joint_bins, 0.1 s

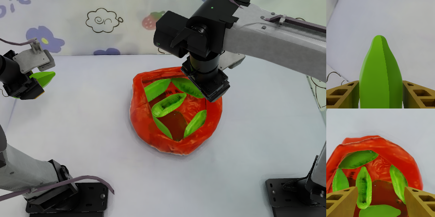R joints 54 113 104 -84 18 110, 251 -42 159, 21 -21 -95, -81 -59 -5, 55. L joints 29 90 64 -53 16 83, 294 422 107, 30 -15 -94, -80 -57 -16, 47. Camera -68 85 644, 46 -3 -89, -2 -100 3

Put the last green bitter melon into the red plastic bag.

122 120 119 129 128 122 148 128 128 128 128 128 128 98
